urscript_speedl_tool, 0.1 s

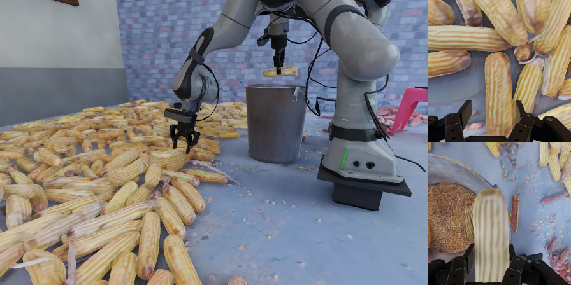R 333 5 1238, 17 95 27, 43 -32 85, 49. L -146 335 968, -23 97 -8, -88 -17 45, 66. Camera 429, 0 30 95, 100 0 0

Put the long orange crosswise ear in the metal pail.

speedl(in_tool([-0.009, -0.106, 0.019, 0.00, 0.00, 0.00]), a=5) # right
rq_move(229) # right
speedl(in_tool([0.012, 0.019, 0.088, 0.00, 0.00, 0.00]), a=5) # left
rq_move(65) # left
